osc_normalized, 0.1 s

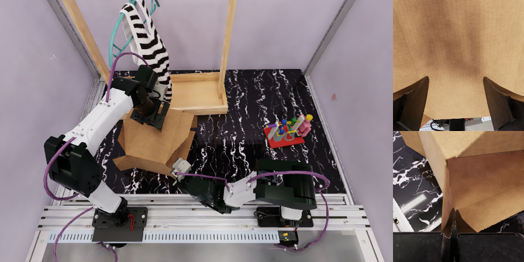R 147 112 75, 61 75 -25, 78 -63 2, 3. L 309 194 172, 28 -10 -95, -34 -94 0, 77. Camera -118 7 853, 51 2 -86, 0 -100 -2

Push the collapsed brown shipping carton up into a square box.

[0.000, 0.000, 0.000, 0.000, 0.000, 0.000, 1.00, 0.008, -0.011, -0.008, 0.000, -0.001, -0.009, -0.78]
